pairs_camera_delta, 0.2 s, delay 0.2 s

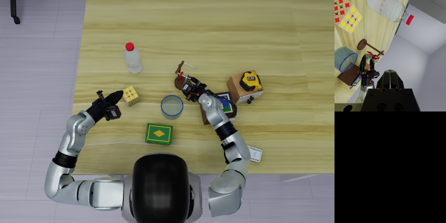R 74 -109 1008, -45 -53 72, -57 79 23, 40. L -152 -59 856, 62 -60 50, -23 -75 -62, 0. Camera 975, 2 -35 -94

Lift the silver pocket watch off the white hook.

R: position x=+3 y=-1 z=-6 rotation rx=+0.0 ry=+0.0 rz=+0.2 grip=-11 | L: position x=+0 y=+0 z=+0 rotation rx=+0.0 ry=+0.0 rz=+0.1
